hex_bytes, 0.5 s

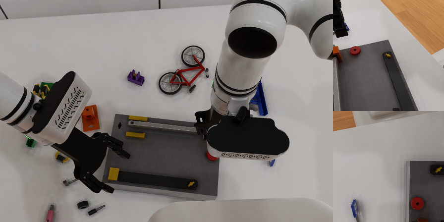R 92 618 245, 0 100 1, -100 0 7, 33. L -95 649 186, 59 77 -24, -38 1 -92, 62. Camera 753, 0 91 43, 100 0 0

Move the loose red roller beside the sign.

8607FD9408027E277B769800800800800800800000
